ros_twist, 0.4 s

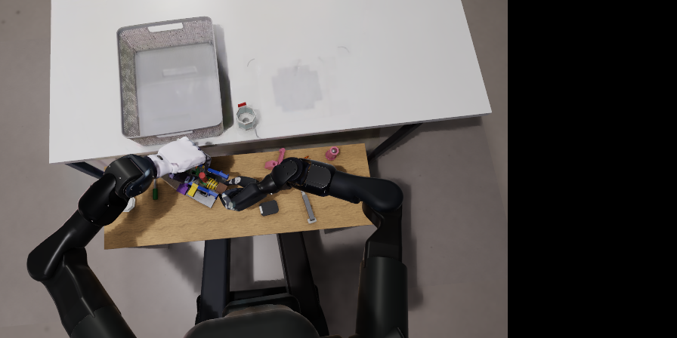R 394 37 47, 42 52 -74, -84 53 -11, 28, tips -55 90 160, -59 137 172, -48 91 112, -66 101 104, -85 106 97. L 425 82 152, -22 -18 -96, 55 -83 3, 25, tips -5 95 162, -6 147 169, 13 109 112, 26 107 111, 47 108 113. Camera 208 -24 1061, 22 -3 -97, -16 -99 -1

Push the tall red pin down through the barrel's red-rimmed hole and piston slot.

right_twist: {linear: {x: -0.002, y: -0.009, z: -0.001}, angular: {x: -0.02, y: 0.02, z: -0.02}}
right_gripper: {position: 0.000}
right_thumb: {thumb_x: 0.000, thumb_y: 0.000, thumb_z: 0.000}
right_index: {index_x: 0.000, index_y: 0.000, index_z: 0.000}
right_middle: {middle_x: 0.000, middle_y: 0.000, middle_z: 0.000}
right_ring: {ring_x: 0.000, ring_y: 0.000, ring_z: 0.000}
right_little: {little_x: 0.000, little_y: 0.000, little_z: 0.000}
left_twist: {linear: {x: 0.000, y: 0.000, z: 0.000}, angular: {x: 0.00, y: 0.00, z: 0.00}}
left_gripper: {position: 0.032}
left_thumb: {thumb_x: 0.000, thumb_y: 0.000, thumb_z: 0.000}
left_index: {index_x: 0.000, index_y: 0.000, index_z: 0.000}
left_middle: {middle_x: 0.000, middle_y: 0.000, middle_z: 0.000}
left_ring: {ring_x: 0.000, ring_y: 0.000, ring_z: 0.000}
left_little: {little_x: 0.000, little_y: 0.000, little_z: 0.000}
